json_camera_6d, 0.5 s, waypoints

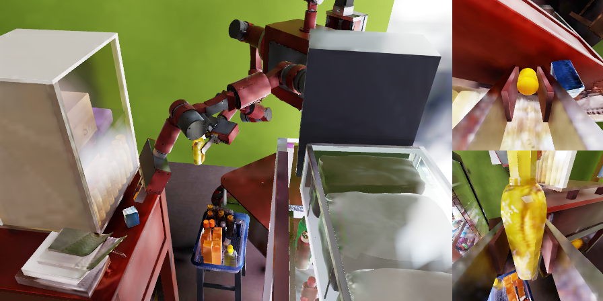R -94 -8 1238, -49 66 -57, -87 -28 41, 28. L -249 129 1013, -46 81 37, 31 54 -78, 19. Camera 1481, 0 -83 -56
{"right": {"position": [-0.094, -0.008, 1.238], "rotation": [-0.116, -0.693, -0.712, -0.867, -0.279, 0.413], "gripper": 0.028}, "left": {"position": [-0.249, 0.129, 1.013], "rotation": [0.833, 0.245, 0.496, 0.309, 0.538, -0.784], "gripper": 0.019}}

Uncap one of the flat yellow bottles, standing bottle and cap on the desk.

{"right": {"position": [-0.095, -0.011, 1.237], "rotation": [-0.113, -0.697, -0.708, -0.866, -0.281, 0.414], "gripper": 0.000}, "left": {"position": [-0.246, 0.157, 1.034], "rotation": [0.838, 0.240, 0.491, 0.305, 0.540, -0.784], "gripper": 0.000}}
